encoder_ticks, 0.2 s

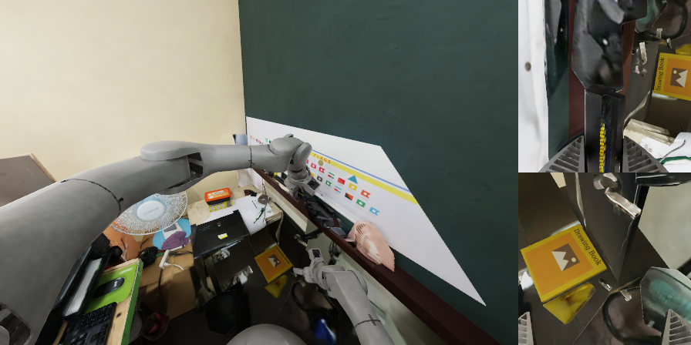R joints -67 -1 -1 -102 1 -55 0, 450 -223 -24, 51 1 -86, 2 -100 0, 119. L joints -35 9 93 -86 17 27 -64, 615 -173 358, 43 -24 -87, -49 75 -45, 33. Base. Camera 51 23 820, 86 -1 -51, -2 -100 -1
1289,2040,2039,882,2054,1420,2050,119,1655,2150,3104,1066,2238,2356,1316,33,0,0,2048

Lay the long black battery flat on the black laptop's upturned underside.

1289,2040,2039,882,2054,1420,2050,119,1637,2168,3115,1041,2223,2367,1322,24,0,0,2048
